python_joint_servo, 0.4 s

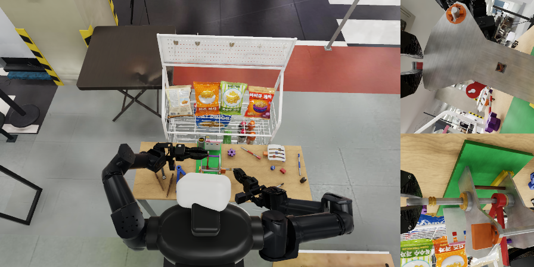R joints 136 -102 -78 -128 10 26 -25, 388 -188 77, 78 46 -43, 49 -3 87, 11. L joints -82 31 -140 -75 -65 39 61, 441 -21 185, -5 -100 2, 94 -6 -34, 20. Camera -112 20 1347, 50 -1 -86, 0 -100 1
right.servo_j([2.369, -1.789, -1.360, -2.228, 0.173, 0.453, -0.442])
right.gripper.move(0.011)
left.servo_j([-1.427, 0.537, -2.438, -1.312, -1.143, 0.682, 1.072])
left.gripper.move(0.020)

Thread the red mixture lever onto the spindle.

right.servo_j([2.369, -1.793, -1.361, -2.229, 0.173, 0.457, -0.441])
right.gripper.move(0.000)
left.servo_j([-1.425, 0.545, -2.438, -1.307, -1.141, 0.682, 1.083])
left.gripper.move(0.023)
